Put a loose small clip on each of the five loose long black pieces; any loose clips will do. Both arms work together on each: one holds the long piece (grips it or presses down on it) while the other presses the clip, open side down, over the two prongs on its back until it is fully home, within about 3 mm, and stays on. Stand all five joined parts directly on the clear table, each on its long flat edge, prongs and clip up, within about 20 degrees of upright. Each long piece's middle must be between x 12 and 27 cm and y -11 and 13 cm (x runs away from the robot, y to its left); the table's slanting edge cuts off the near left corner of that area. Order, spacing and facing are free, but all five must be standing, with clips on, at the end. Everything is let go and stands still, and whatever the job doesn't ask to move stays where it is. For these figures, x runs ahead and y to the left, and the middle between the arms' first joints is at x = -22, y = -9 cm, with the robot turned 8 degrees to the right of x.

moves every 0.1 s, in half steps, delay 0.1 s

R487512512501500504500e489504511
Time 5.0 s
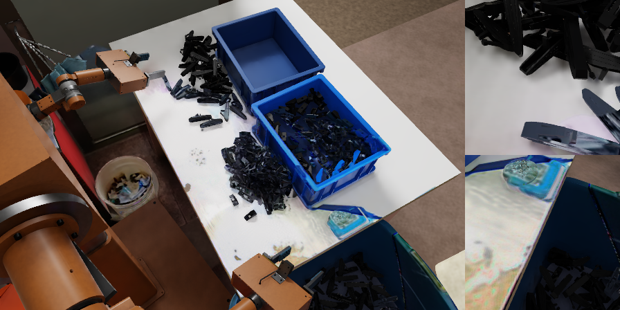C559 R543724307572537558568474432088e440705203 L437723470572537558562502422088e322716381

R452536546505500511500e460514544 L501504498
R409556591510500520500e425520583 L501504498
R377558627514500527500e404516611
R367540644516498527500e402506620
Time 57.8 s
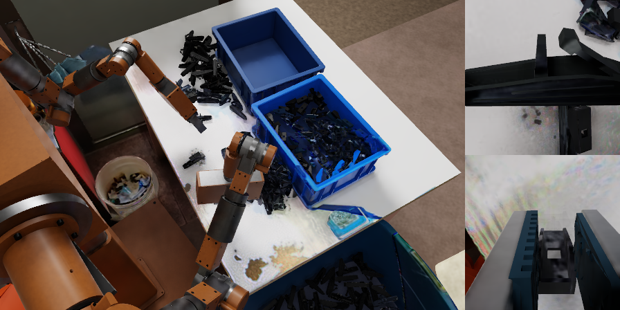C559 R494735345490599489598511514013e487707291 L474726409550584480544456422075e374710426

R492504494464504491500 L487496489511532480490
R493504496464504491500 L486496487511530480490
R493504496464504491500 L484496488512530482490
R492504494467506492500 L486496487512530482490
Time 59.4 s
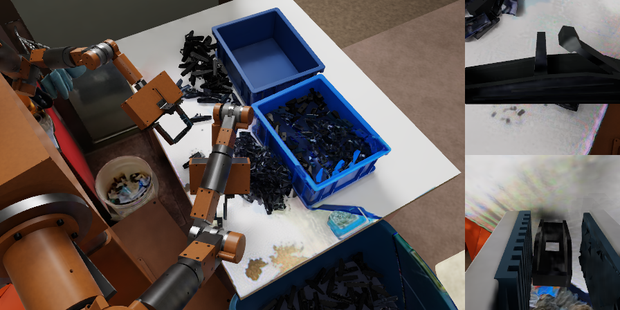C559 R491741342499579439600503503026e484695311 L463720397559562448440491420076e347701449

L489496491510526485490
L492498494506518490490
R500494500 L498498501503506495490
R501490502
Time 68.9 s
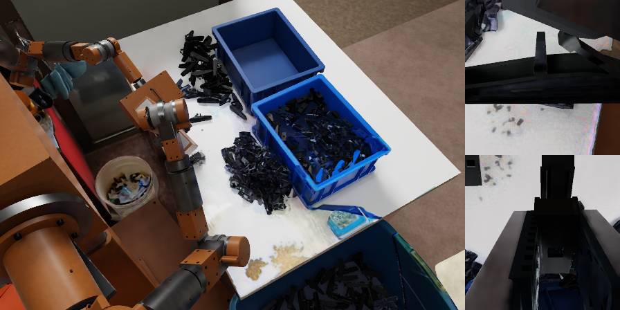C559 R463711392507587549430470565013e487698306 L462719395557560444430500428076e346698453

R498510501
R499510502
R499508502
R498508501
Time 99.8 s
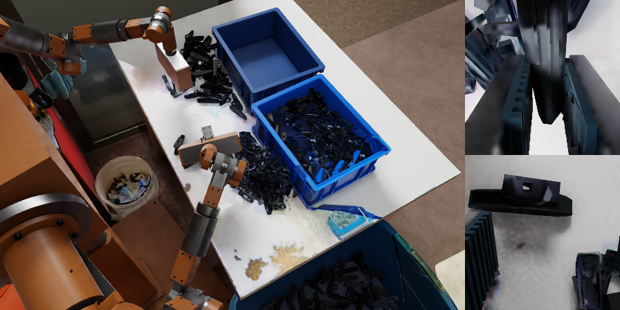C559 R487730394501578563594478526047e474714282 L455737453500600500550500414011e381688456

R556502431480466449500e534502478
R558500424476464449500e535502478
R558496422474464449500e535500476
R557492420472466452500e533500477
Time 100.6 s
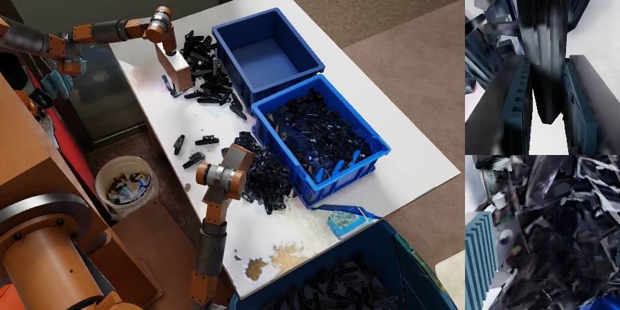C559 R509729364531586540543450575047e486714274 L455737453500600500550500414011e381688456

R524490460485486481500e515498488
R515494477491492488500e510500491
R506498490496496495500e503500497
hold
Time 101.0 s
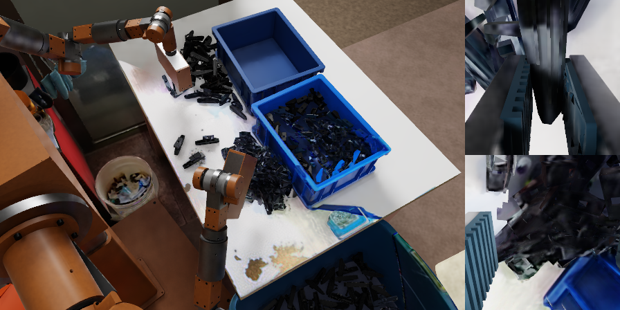C559 R513727357538586534530453583047e489713272 L455737453500600500550500414011e381688456

hold
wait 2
R504504499495498497500e501500502
R514516496487490489500e502500501
R526530489475480478500e506500498
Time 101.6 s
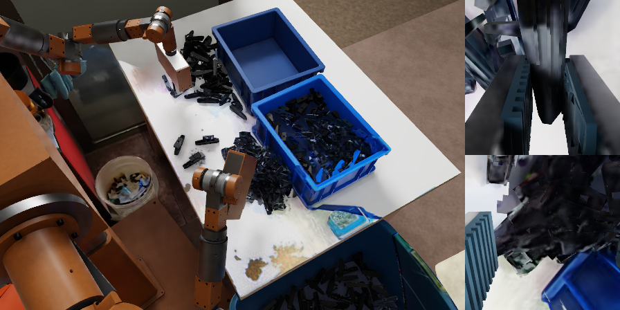C559 R514728356540586532525456586047e490713272 L455737453500600500550500414011e381688456

R537536484464474468500e508498498
R545538482457470464500e511498501
R546534479455470463500e511496501
R542526480458474466500e509498502
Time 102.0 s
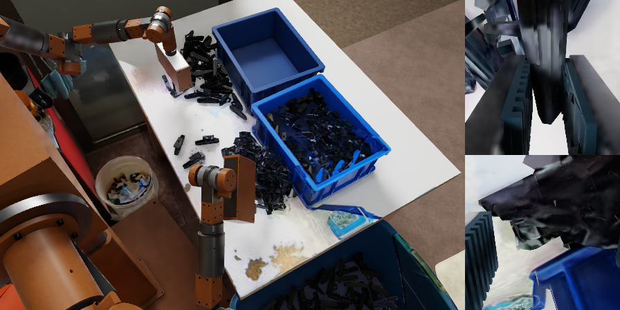C559 R524735352557580517497482598047e491713272 L455737453500600500550500414011e381688456

R533516485464478475500e507498502
R520508490477486485500e504498501
R508504498492496494500e502500499
hold
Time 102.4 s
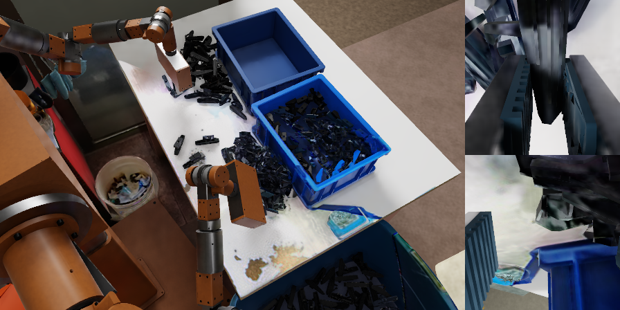C559 R528738350565575510486500599047e492713272 L455737453500600500550500414011e381688456

hold
hold
hold
R511502503500502500477
R522504506500506500477
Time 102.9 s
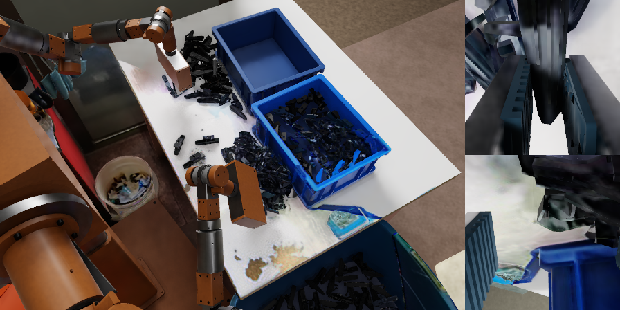C559 R529738350566575509486501599043e493713272 L455737453500600500550500414011e381688456

R527504507499508498485
R521502507501504498495
R514510505502502499500
R513520501500504500500
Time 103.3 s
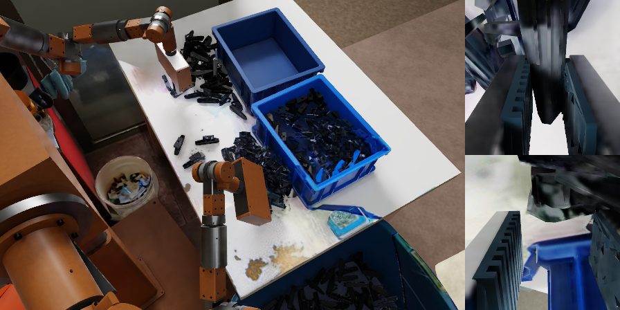C559 R533739352567574507489500599026e494712274 L455737453500600500550500414011e381688456

R508514500
R502512499
R499516498
R499516498
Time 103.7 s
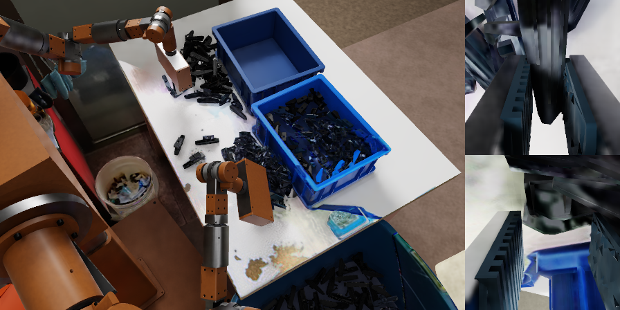C559 R535741352567574507491500600025e494712274 L455737453500600500550500414011e381688456

R499512498
R499508498
hold
R500500500500500500483
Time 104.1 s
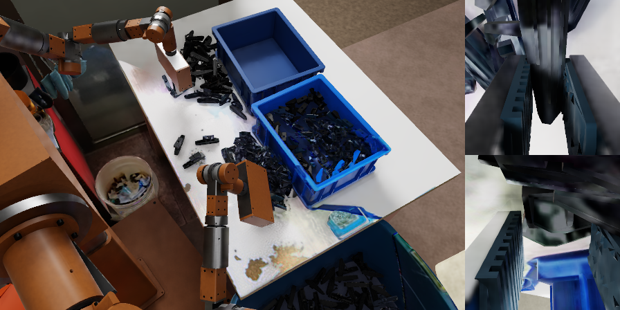C559 R535743352568573506491499600025e493712273 L455737453500600500550500414011e381688456

R500500500500500500483
R500500500500500500491
hold
hold
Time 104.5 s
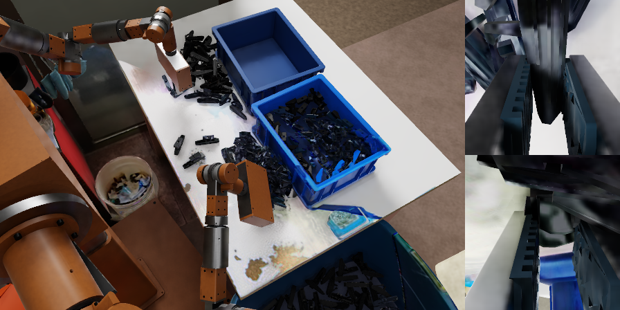C559 R535743352567574506491500600013e493712273 L455737453500600500550500414011e381688456

hold
R501488502500500500504
R499476502
R499476502
R501476502
R499468504
R501470502
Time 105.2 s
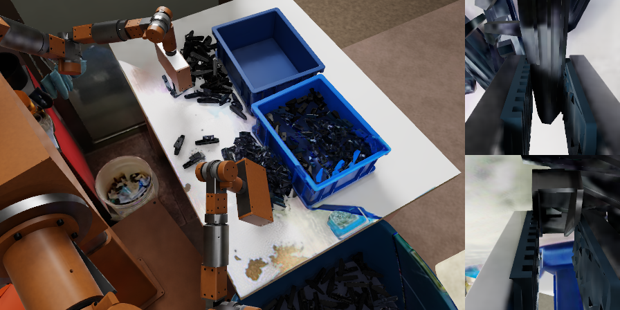C559 R534738351567574505491501600013e494711275 L455737453500600500550500414011e381688456

R501476502
R500488500
hold
hold
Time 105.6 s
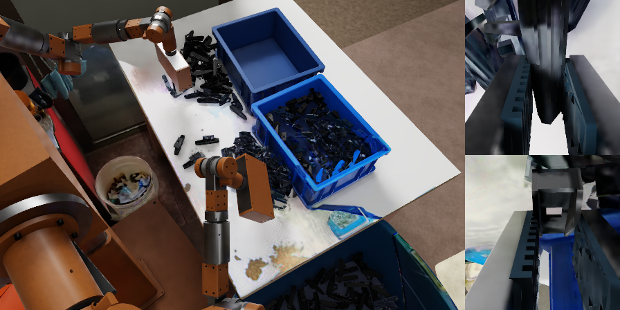C559 R535735352567574506491500600013e495711276 L455737453500600500550500414011e381688456

hold
R501498496507506511500 L501498489507512496490
R501498489515512523500 L502496477516522491490
R504496491511510518500 L501498479512516492490
R504496491513510517500 L501498479512518492490
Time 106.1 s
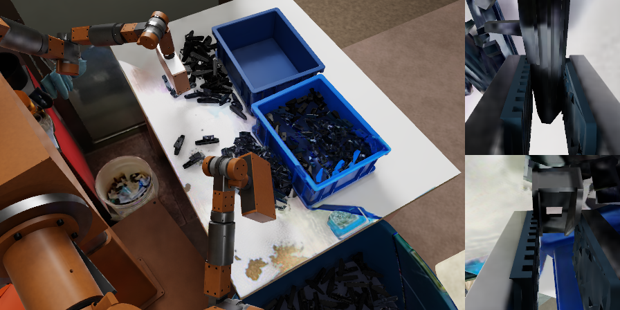C559 R536734351560580508497493600013e495711276 L456736450505600507542504409011e380689456

R500494492516512522500 L502494479516524491490
R500494494511510516500 L499496482511518493490
R500496494511510518500 L499496482512516492490
R500496492516512522500 L502494477518522491490e488524480
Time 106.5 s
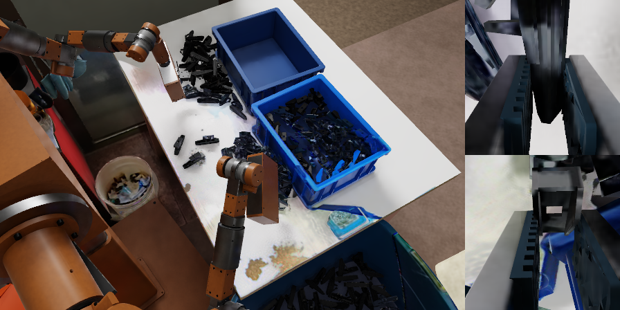C559 R535733350548587512505483598013e495711275 L456734447513598517530513406011e377691455

R502494493512510515500 L501496481513518494490e493526475
R500496494511510518500 L501496479511516493490
R498496494515512523500 L502494477516522489490
R500496494511510516500 L501496481511518493490e488528472
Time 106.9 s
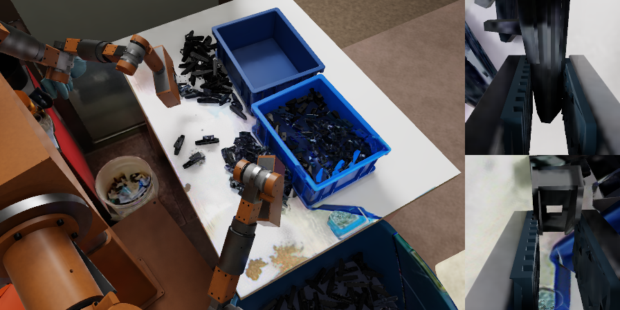C559 R535732348536592518516475595013e494711274 L457733442523594525517522404011e375695451

R500498494513510517500 L499496482513516494490e487536460
R500498492517514524500 L502496470516522491490
R502498491511510518500 L500498477511518493490
R500498494511510516500 L501496481511516493490e480530466
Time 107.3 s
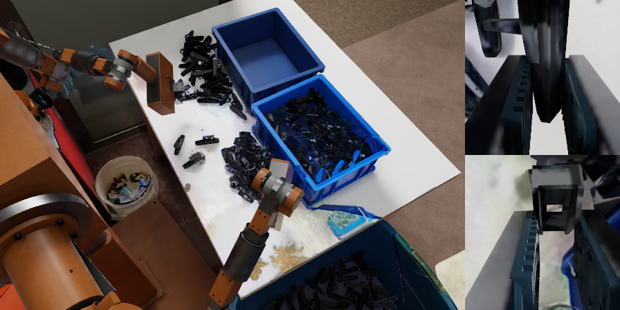C559 R535731347526593524526469592013e493712273 L458732438530590530507529405011e372699447

R498498494514512521500 L502494477516522491490e476538457
R500500494511510518500 L499500473511516493490
R500500494511510518500 L501498479512516492490
R498500494516512522500 L504492476516522491490e471524470
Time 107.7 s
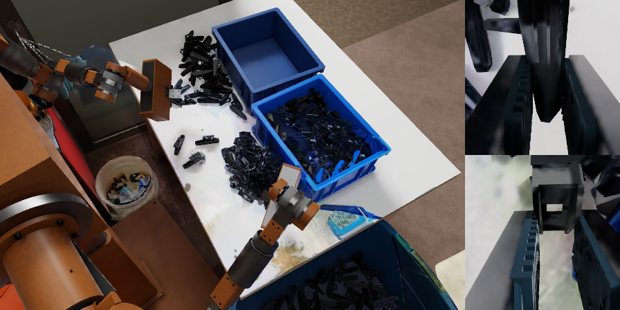C559 R535731346515594532538465586013e492712273 L458730434541584535496540408011e367705441

R499500496513510517500 L501496481513518494490e473532455
R498502494511510518500 L500500475511518493490
R498502494515514523500 L501494473516524491490
R500502494511510518500 L498496484513516494490e471520469
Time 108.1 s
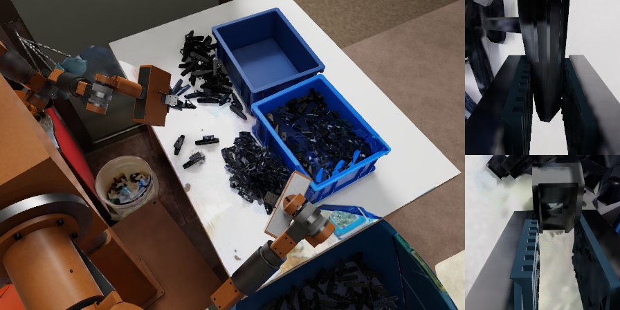C559 R534731345504592539548464580013e490713272 L459729430550578537486549414011e362708437

R500502494511510518500 L498498484513516494490e464526458
R498502494515514523500 L501496473516522489490
R500504494511510518500 L499498480511516495490
R500504494513510517500 L497498482513516494490e463516471
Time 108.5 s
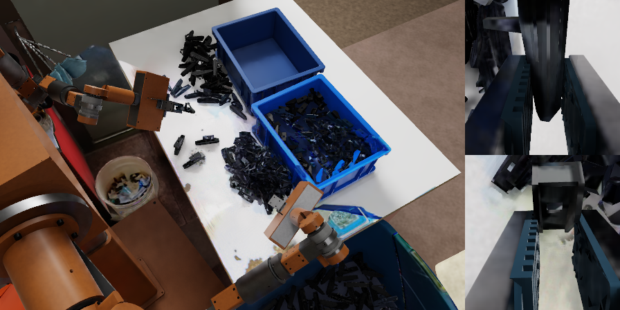C559 R534732343494587548561465571013e488713271 L459728426560571537477560423011e353711433

R500504492517514524500 L502492477518524489490e445518465
R500506492509508516500 L495502481509514495490
R500506494511508516500 L496500485511514495490
R500506494516512522500 L502492479518522491490e451506480
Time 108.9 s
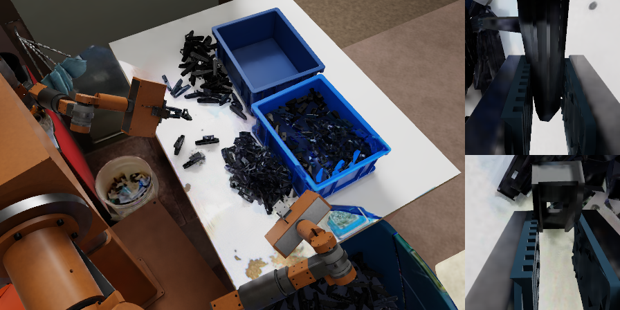C559 R534732343487582556569467564013e486714270 L460726422568564535472568432011e346713429

R498506494511510518500 L500498484513516494490e457512462
R498506494511510518500 L499500480511516495490
R498508494515512525500 L501496473516524491490
R500508492509510518500 L498498484513516494490e456504477
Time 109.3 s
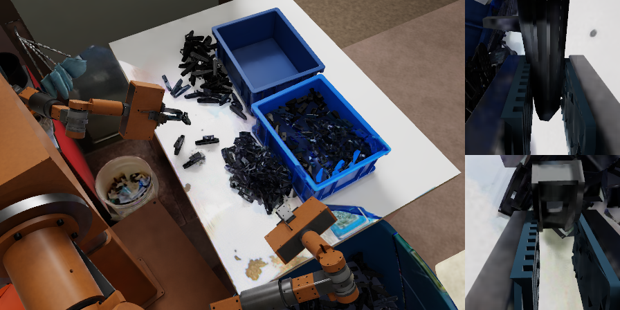C559 R534733341479571567580473554013e483715270 L461724417579554531468578446011e337713426

R500508494511510516500 L498498484513516494490e454508461
R500510494516512522500 L499496473516522489490
R500510494511510518500 L497500480513516494490
R500508494511510516500 L498500484511514495490e468500480
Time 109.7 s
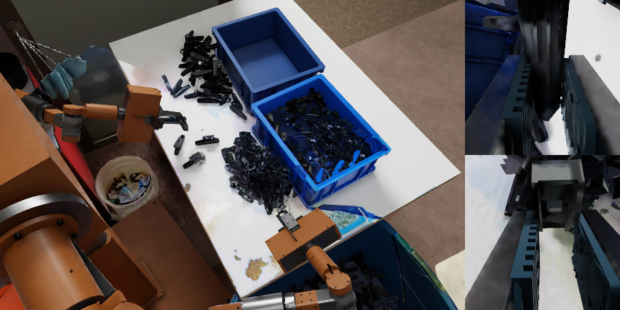C559 R534735340475563574586479546013e481715269 L460723414584547526466584459011e329713424

R498508494514510521500 L502494479514520492490e462500473
R498510494512510520500 L497500482513516494490
R500508494509508516500 L500496484511514495490
R500508494511508516500 L500498484513514494490e473498485
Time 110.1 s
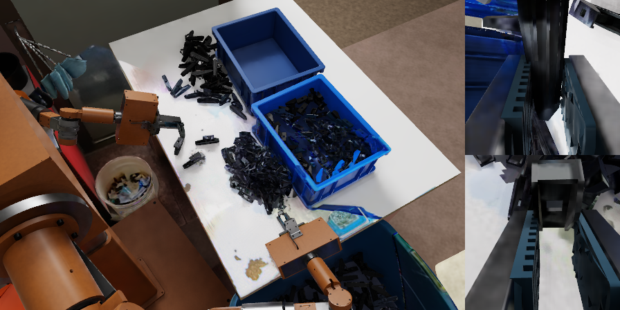C559 R534737339473552581591487539013e479716269 L461722409590540519466589471011e323712422

R501510496511508516500 L502498483512516492490e470500473
R499508496508506512500 L499500488507512496490
R499506496505506509500 L499498490507510496490
R499506498504504507500 L501496489509510495490e486500487
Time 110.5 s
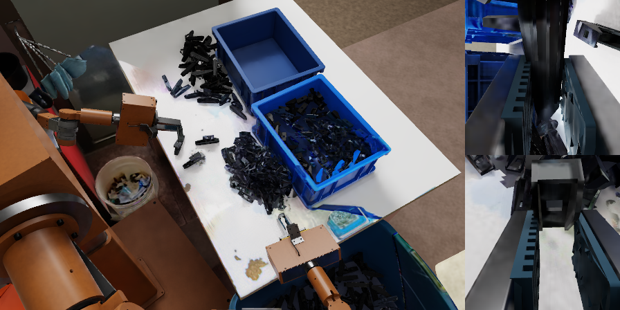C559 R534738338473545585594494534013e477716269 L461721405593535512468593481011e319711420

R499504498504504507500 L501498489509510495490e485500481
R501504498504504507500 L499498490505508496490
R499504498504502505500 L500498492506508498490
R499504498503502503500 L500498492506508498490
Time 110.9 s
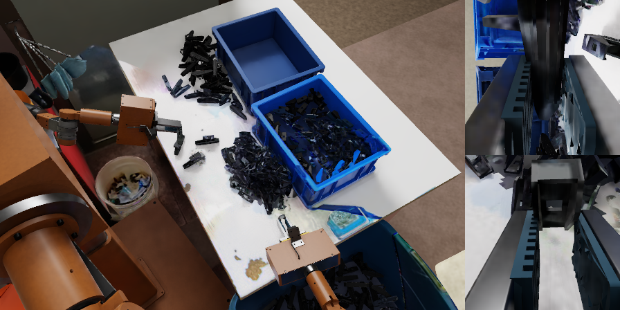C559 R534739338472541587595497531013e477716269 L461720404594532508469594488011e317711419

R499506498503502503500 Le491502484
R499508498504502505500 Le493506473
R500508500504504505500
R500506500
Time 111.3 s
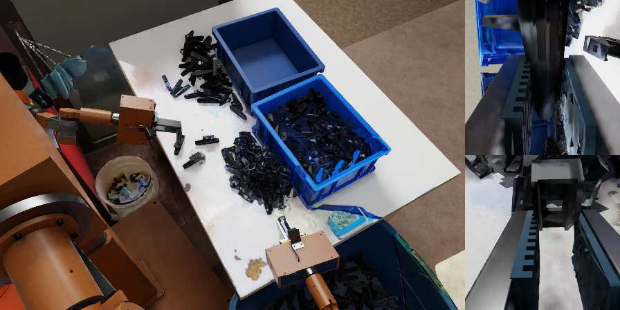C559 R534740338473538588596499529013e476716268 L461720403595531506469595491011e316711419

R499508498
R501508498
R501508498 Le497504480
R500508500 Le496504478
